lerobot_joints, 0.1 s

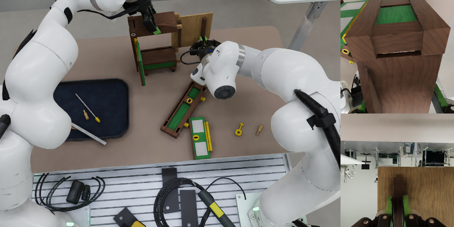R joints 19 6 1 -128 -145 154 -25, 640 -206 130, 93 7 -37, -7 100 0, 14. L joints -30 28 -1 -66 -16 106 -121, 617 -24 268, 3 -35 -94, 100 7 0, 73. Camera -163 -29 1156, 43 -2 -90, -8 -100 -1
{"right_j1.pos": 18.9, "right_j2.pos": 5.7, "right_j3.pos": 1.0, "right_j4.pos": -127.6, "right_j5.pos": -145.4, "right_j6.pos": 154.0, "right_j7.pos": -25.3, "right_grip.pos": 17, "left_j1.pos": -29.6, "left_j2.pos": 27.8, "left_j3.pos": -1.5, "left_j4.pos": -65.8, "left_j5.pos": -16.0, "left_j6.pos": 106.0, "left_j7.pos": -121.2, "left_grip.pos": 86}

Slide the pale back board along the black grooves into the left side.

{"right_j1.pos": 19.2, "right_j2.pos": 6.3, "right_j3.pos": 1.6, "right_j4.pos": -126.9, "right_j5.pos": -143.9, "right_j6.pos": 154.2, "right_j7.pos": -26.2, "right_grip.pos": 0, "left_j1.pos": -29.6, "left_j2.pos": 27.8, "left_j3.pos": -1.5, "left_j4.pos": -65.8, "left_j5.pos": -16.0, "left_j6.pos": 106.0, "left_j7.pos": -121.3, "left_grip.pos": 39}
